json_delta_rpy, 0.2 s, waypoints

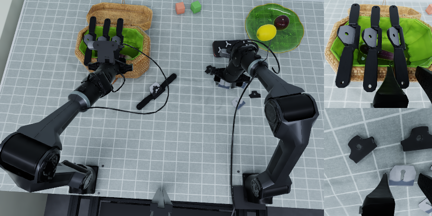R 386 -205 14, -1 0 -100, -20 -98 0, 55. L 397 217 138, 71 0 -70, 1 -100 1, 44. Camera -4 32 878, 30 1 -95, 5 -100 0

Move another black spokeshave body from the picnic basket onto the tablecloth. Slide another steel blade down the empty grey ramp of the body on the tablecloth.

{"right": {"position": {"x": 5.3, "y": -0.8, "z": -4.0}, "rotation": {"roll": 0.2, "pitch": -1.0, "yaw": -0.3}}, "left": {"position": {"x": -2.2, "y": 1.6, "z": -9.7}, "rotation": {"roll": 0.6, "pitch": 1.4, "yaw": 0.1}, "grip": 0.43}}
